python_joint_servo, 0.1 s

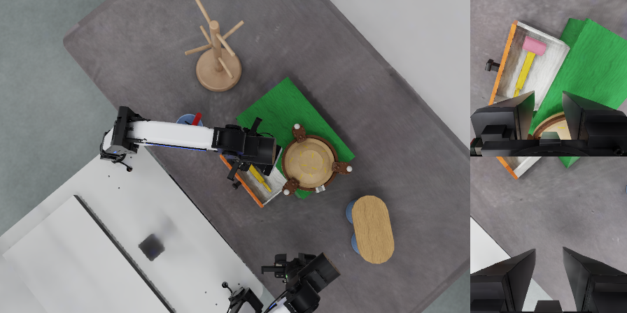R joints -1 63 66 -80 -11 131, 197 -274 183, 18 19 -97, 75 -66 1, 34. L joints -48 113 116 -81 -9 21, 298 13 189, 22 -7 -97, 91 38 18, 34. Camera 176 -70 1286, 7 9 -99, 75 -66 0
right.servo_j([-0.022, 1.105, 1.144, -1.405, -0.198, 2.293])
right.gripper.move(0.034)
left.servo_j([-0.843, 1.972, 2.032, -1.420, -0.153, 0.361])
left.gripper.move(0.034)

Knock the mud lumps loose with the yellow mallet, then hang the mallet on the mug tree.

right.gripper.move(0.035)
left.servo_j([-0.797, 2.043, 2.068, -1.450, -0.111, 0.592])
